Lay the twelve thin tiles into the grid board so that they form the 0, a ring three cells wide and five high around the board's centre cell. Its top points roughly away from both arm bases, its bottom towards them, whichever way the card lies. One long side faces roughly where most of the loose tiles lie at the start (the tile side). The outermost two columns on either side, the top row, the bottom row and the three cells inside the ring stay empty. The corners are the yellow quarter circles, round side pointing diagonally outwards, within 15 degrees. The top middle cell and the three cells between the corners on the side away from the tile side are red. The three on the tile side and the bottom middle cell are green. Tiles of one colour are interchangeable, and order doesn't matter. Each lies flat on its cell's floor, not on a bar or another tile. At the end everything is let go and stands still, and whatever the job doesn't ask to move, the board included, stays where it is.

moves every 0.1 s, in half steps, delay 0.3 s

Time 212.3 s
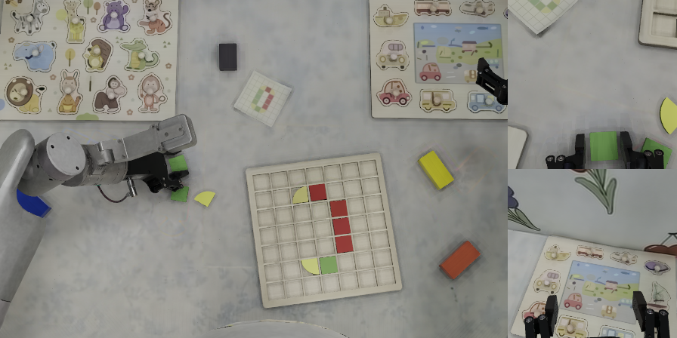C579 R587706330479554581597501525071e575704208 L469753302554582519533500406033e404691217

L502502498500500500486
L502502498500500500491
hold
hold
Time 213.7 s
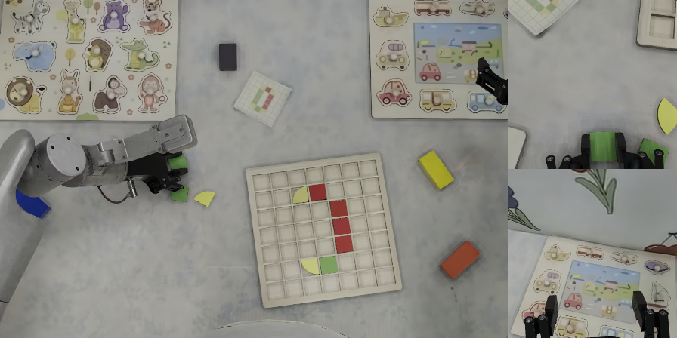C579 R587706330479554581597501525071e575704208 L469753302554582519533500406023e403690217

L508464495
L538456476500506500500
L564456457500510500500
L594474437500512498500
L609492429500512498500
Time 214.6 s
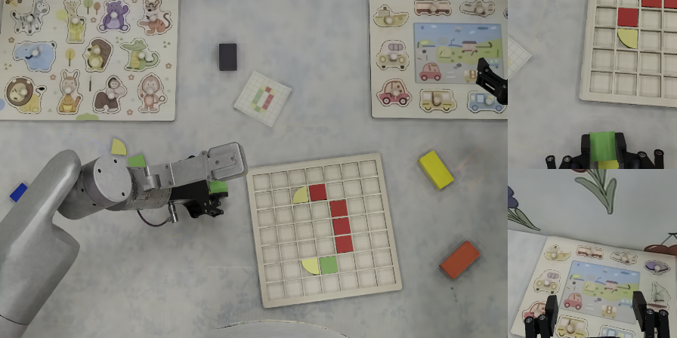C579 R587706330479554581597501525071e575704208 L492744287555582515525501403023e407693216

L599508435500512498500
L583522446500510498500
L551532466498506500500
L530536479
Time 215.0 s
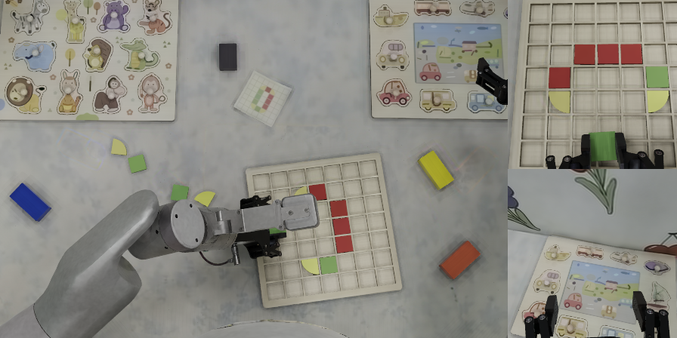C579 R587706330479554581597501525071e575704208 L514744272557582510516501401023e416698216

L511530491500502500500e518506482
L505520491
L502510496
hold
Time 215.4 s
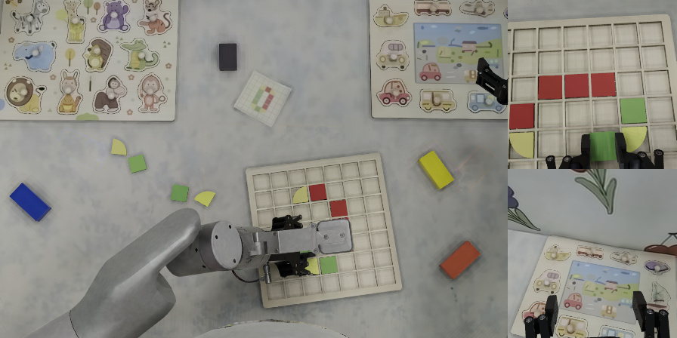C579 R587706330479554581597501525071e575704208 L522750268557582508513501401023e421701215

hold
hold
L500502502
L500502502
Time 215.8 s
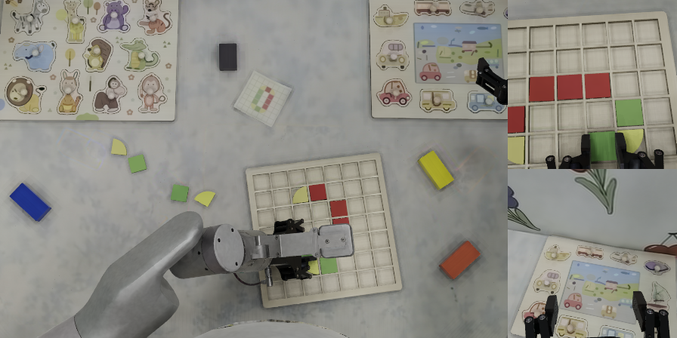C579 R587706330479554581597501525071e575704208 L522752267557582507513500401023e422701214

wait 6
L500500500500500500511
L500500500500500500511
L500500500500500500508
hold
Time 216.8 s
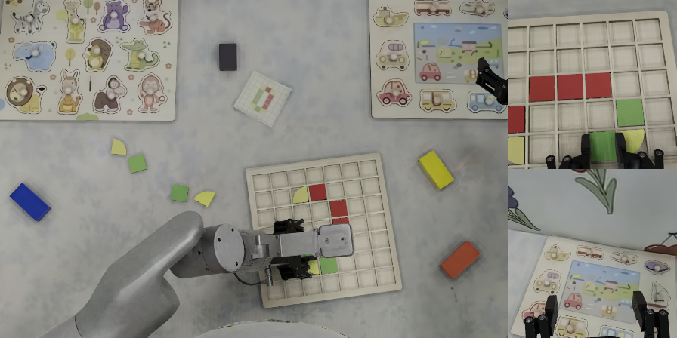C579 R587706330479554581597501525071e575704208 L522752267557582507513500401025e423701214

hold
hold
hold
L496482502500498500500
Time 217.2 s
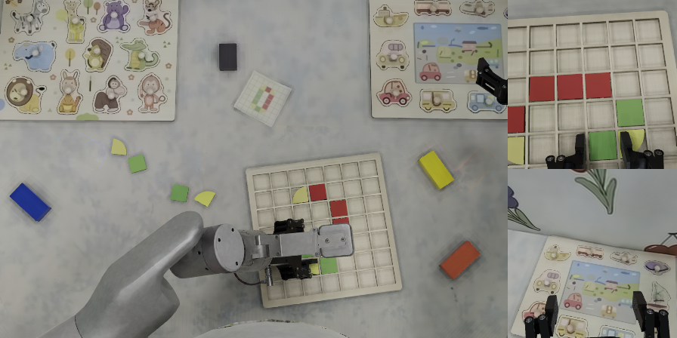C579 R587706330479554581597501525071e575704208 L522752267557582507513500401033e422701214

L491464505500496500500
L458458523500486500500
L430460536500478500500
L401480547500476500500
L385494553500476500500
L376504558500478502500e467476459
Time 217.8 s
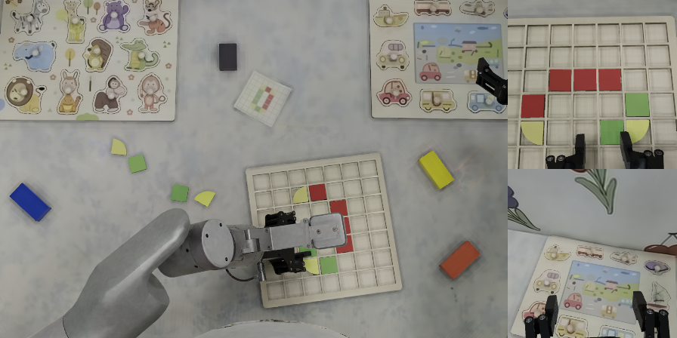C579 R587706330479554581597501525071e575704208 L516745271556582512520500402033e420700213

L378502558500482502500e471478471
L377504556498490502500
L375504556
L374502560500502502500
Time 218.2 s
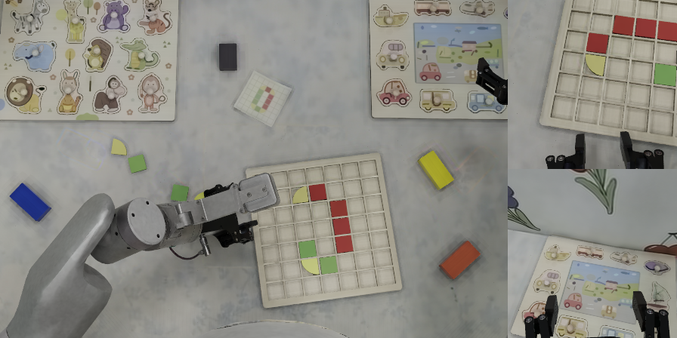C579 R587706330479554581597501525071e575704208 L494743282554581521535500406033e411695206

L376500562500506502500
L391504554500508502500
L409508546500508502500
L439518529500506500500e466468534
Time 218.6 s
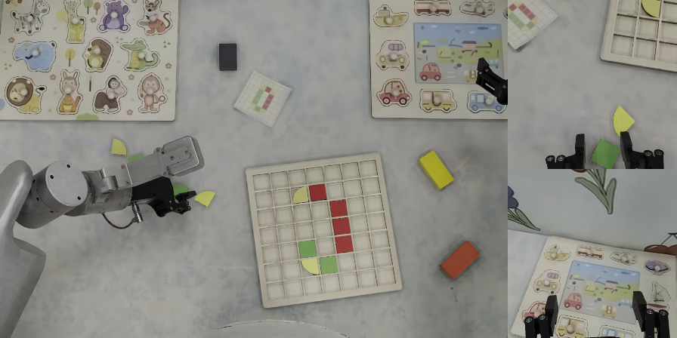C579 R587706330479554581597501525071e575704208 L467744295555582519534500406033e402689209

L462526520500504500500e471472527
L478526504
L492516503
L498508500
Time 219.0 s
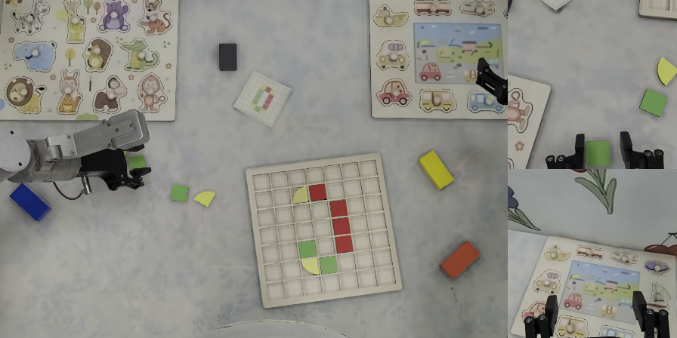C579 R587706330479554581597501525071e575704208 L453747302555582518530500405033e397685214

Le492492505
Le492492505
hold
hold
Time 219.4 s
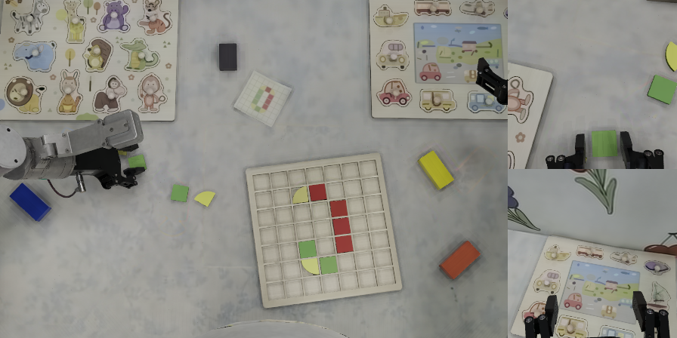C579 R587706330479554581597501525071e575704208 L452749303555582517530500404033e396684216

hold
L502512498
L502524496
L502524498
L500518498
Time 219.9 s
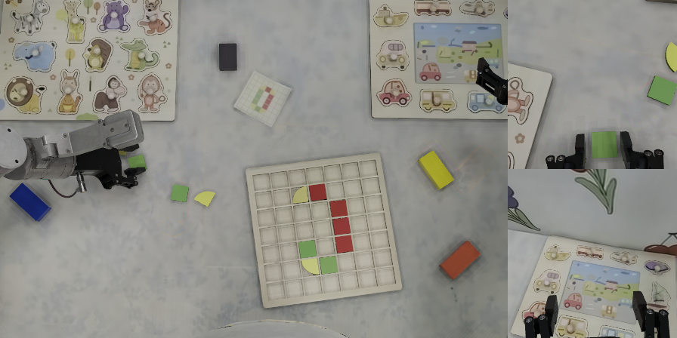C579 R587706330479554581597501525071e575704208 L452750302555582517529500404033e395683216

L500512500e493492509
L500506500e489488509
hold
hold
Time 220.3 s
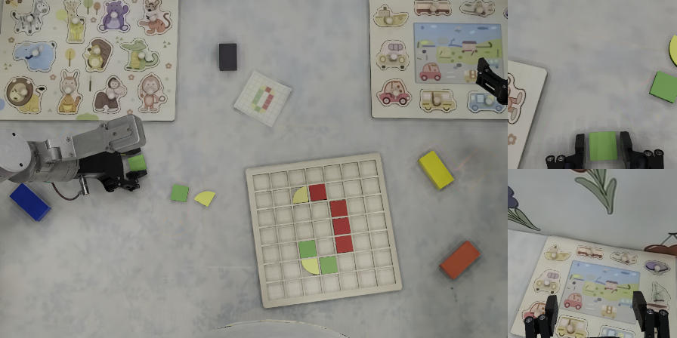C579 R587706330479554581597501525071e575704208 L453753302555582517530500404033e396684216

L500502500500502500487
L500502500500502500487
L500502498500500500491
hold
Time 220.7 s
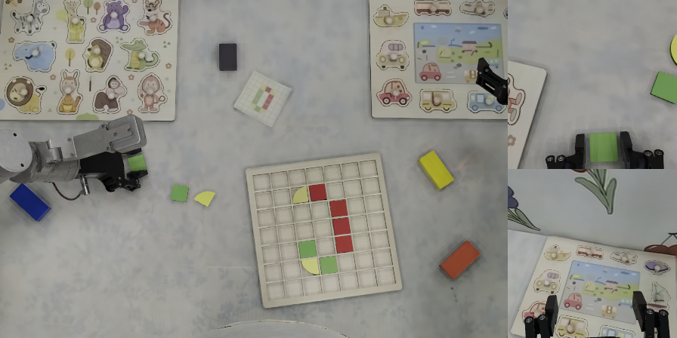C579 R587706330479554581597501525071e575704208 L453754302555581517529500404029e394682217

hold
hold
L500494500
L500488500
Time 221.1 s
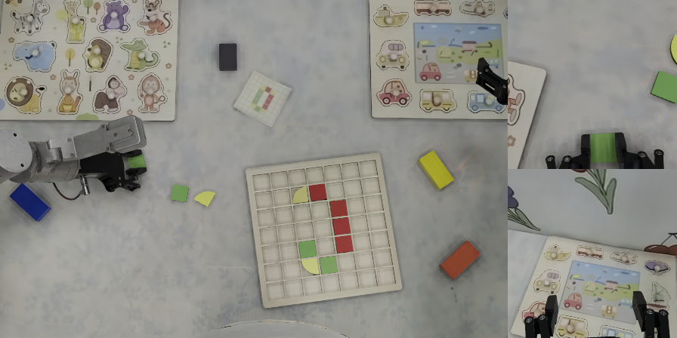C579 R587706330479554581597501525071e575704208 L452754302555582517529500404023e394682217

L502490500
L500496500
hold
hold
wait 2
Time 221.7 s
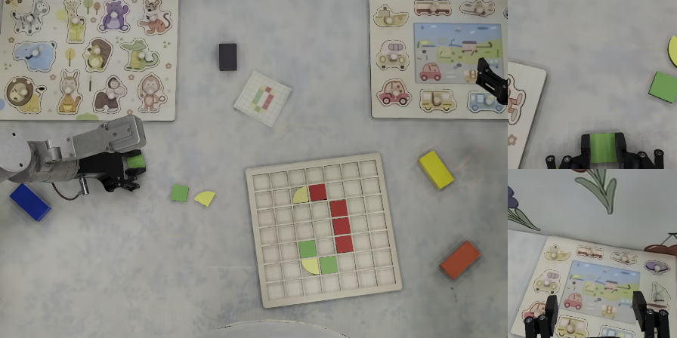C579 R587706330479554581597501525071e575704208 L452753302555582517529500404023e394681217

L506480499
L510464497500502500500
L539456490500504502500
L566456482500506502500
L602472473502508498500
L617490469502508498500
L625498464500510498500e537536522
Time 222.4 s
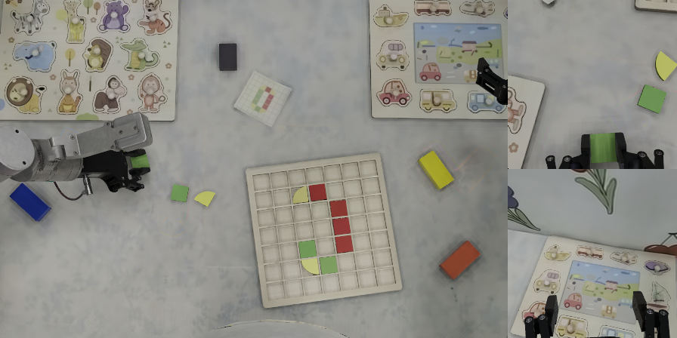C579 R587706330479554581597501525071e575704208 L459745300555582515527500404023e394682217

L625494468500510498500
L623494468502508500500
L625494466502508498500
L627496464500510498500
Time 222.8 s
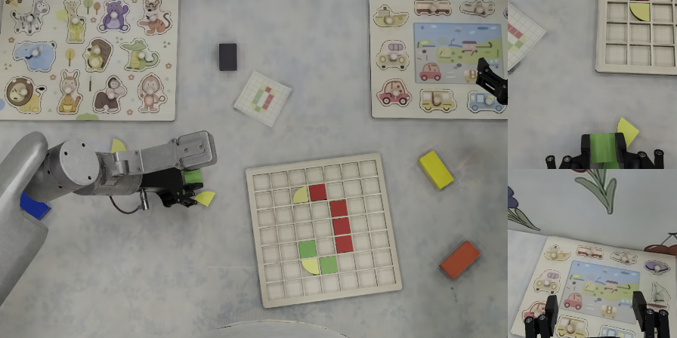C579 R587706330479554581597501525071e575704208 L480744294556582512523499403023e399687220

L625496466502510498500
L606508474502508498500
L586524476500506500500
L553532486
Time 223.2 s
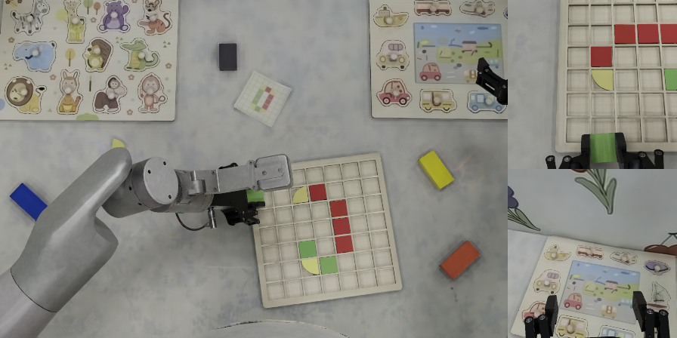C579 R587706330479554581597501525071e575704208 L504744287556582510517500401023e410695225

L533532490500504500500
L512526499
L506518497e515508486
L502508502e511506487
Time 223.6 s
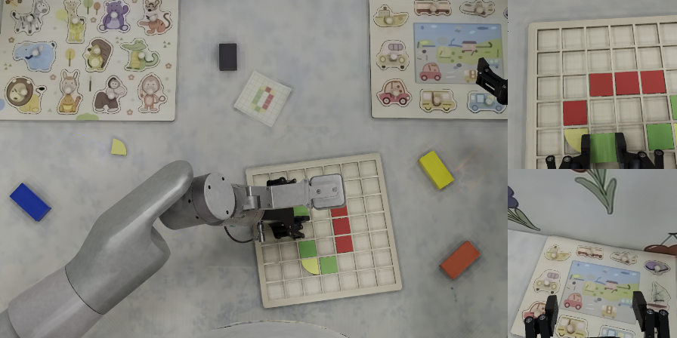C579 R587706330479554581597501525071e575704208 L519749283557582508513500401023e421700228

L504502498
hold
hold
L500500502500500500511
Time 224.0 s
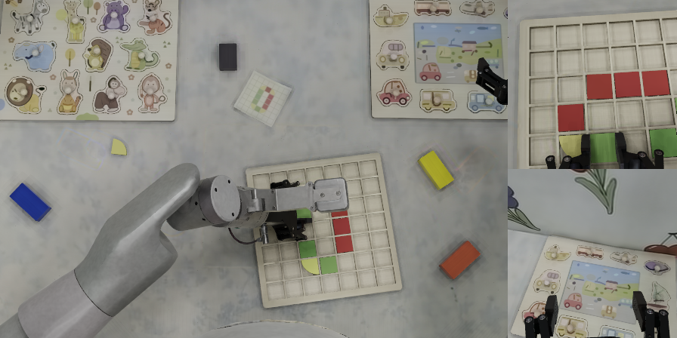C579 R587706330479554581597501525071e575704208 L520752282557582507513500401023e423701227

L500500502500500500511
L500500502500500500508
hold
hold
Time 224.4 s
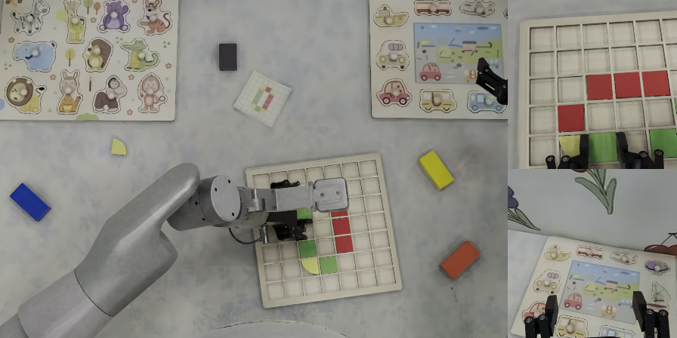C579 R587706330479554581597501525071e575704208 L520752282557582507513500401032e423701227

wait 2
L494482501500498500500
L488464501
L453458509502494500500
L421462515502490500500
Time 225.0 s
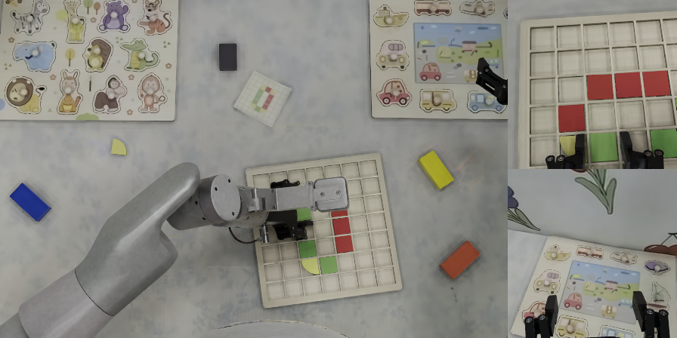C579 R587706330479554581597501525071e575704208 L520751282557582507513499401033e421700226

L389482516500494500500
L373496516500502500500
L361504520500516502500
L363504519498528502500
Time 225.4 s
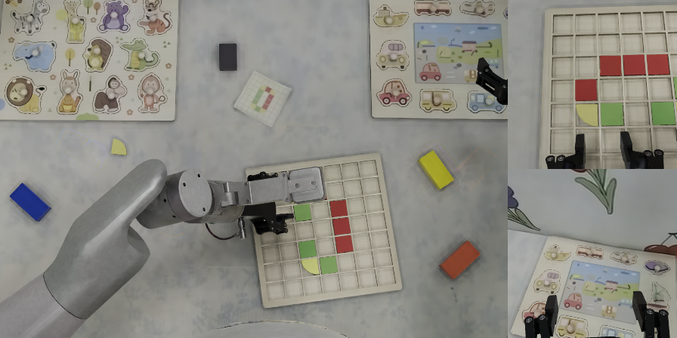C579 R587706330479554581597501525071e575704208 L509743284557581510517500401033e414697225

L378508524500530504500
L398510522502530504500
L433520512500526502500
L455528511500518502500e478468535
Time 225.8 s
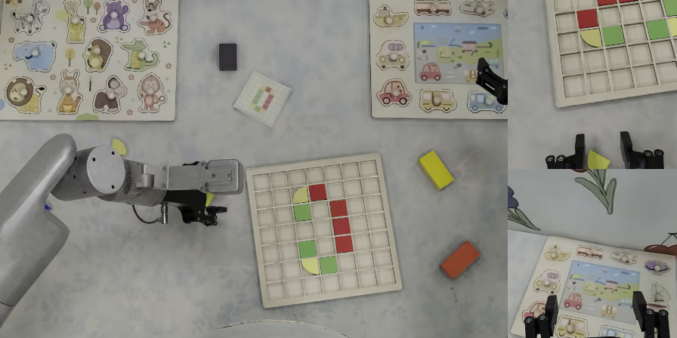C579 R587706330479554581597501525071e575704208 L484743287558581501501500400033e399687223

L480524504498510500500e481470530
L484518504
L498508500
L500504498
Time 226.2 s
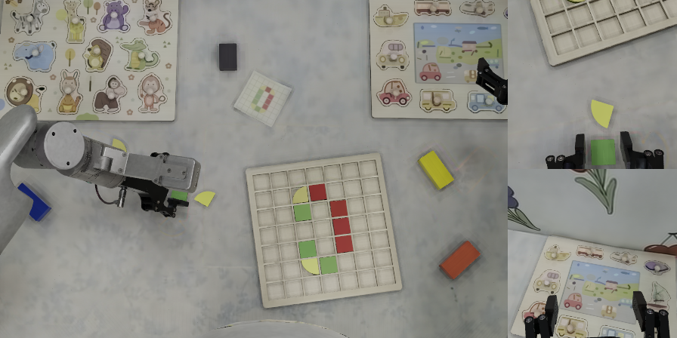C579 R587706330479554581597501525071e575704208 L471748290557582491484500401033e394680228

hold
hold
L500514498
L500526496
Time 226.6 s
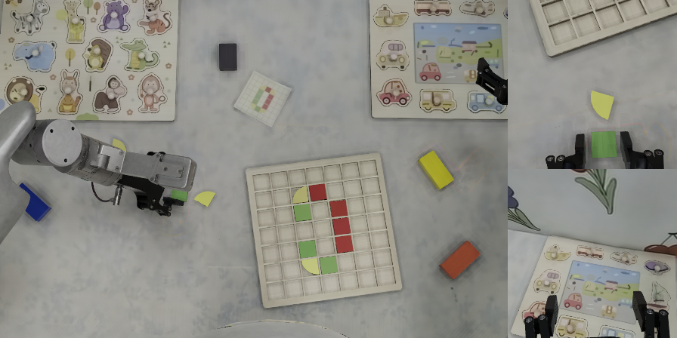C579 R587706330479554581597501525071e575704208 L471749290557582491484500401033e393679230

L500524496
L500518498e493490511
L500510500e489484513
L496506500
hold
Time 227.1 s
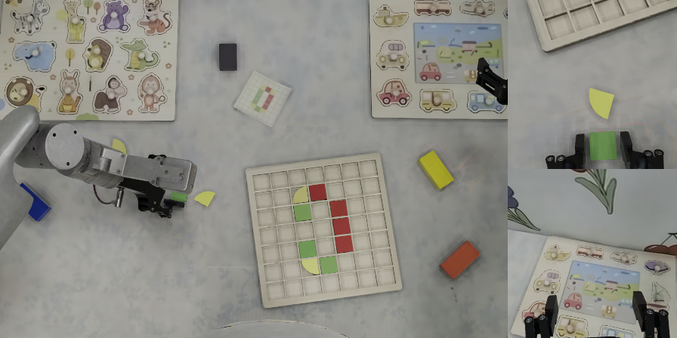C579 R587706330479554581597501525071e575704208 L471753289557581491484500401033e394680230

hold
L498502500500500500486
L498502500500500500486
L498502498500500502491
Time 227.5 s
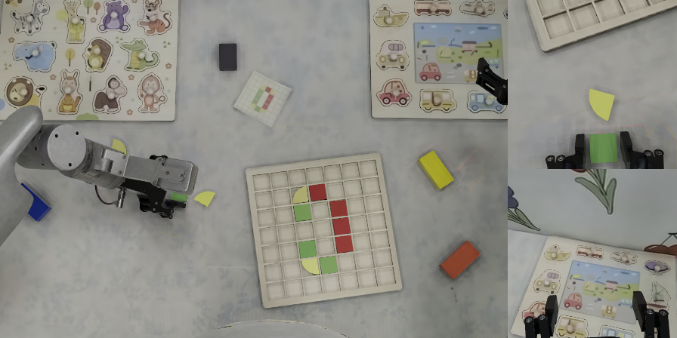C579 R587706330479554581597501525071e575704208 L471754289557582491484500401033e393678231

hold
hold
hold
L500494500
